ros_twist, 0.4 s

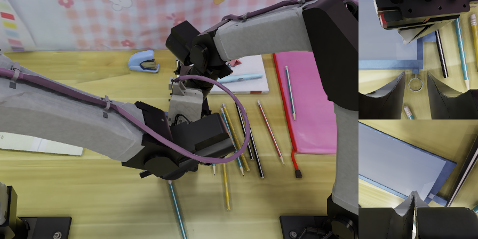R 230 -6 16, -9 36 -93, 5 -93 -36, 0. L 170 -10 30, 69 -12 -71, -17 -99 0, 30. Camera -141 -5 590, 58 0 -82, 0 -100 0

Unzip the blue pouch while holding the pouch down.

right_twist: {linear: {x: 0.000, y: 0.001, z: 0.000}, angular: {x: 0.00, y: 0.00, z: 0.00}}
right_gripper: {position: 0.000}
left_twist: {linear: {x: -0.008, y: 0.013, z: -0.036}, angular: {x: 0.07, y: 0.04, z: 0.00}}
left_gripper: {position: 0.029}
